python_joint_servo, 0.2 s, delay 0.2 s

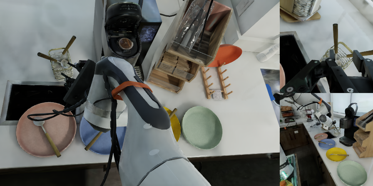R joints 14 10 4 -121 117 155 21, 657 248 195, 64 62 -46, 77 -51 38, 38. Camera 300 201 864, 36 -27 -89, -10 -96 25
arm.servo_j([0.252, 0.176, 0.067, -2.107, 2.036, 2.712, 0.375])
arm.gripper.move(0.038)

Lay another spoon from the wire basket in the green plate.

arm.servo_j([0.318, 0.426, 0.070, -1.836, 2.094, 2.753, 0.230])
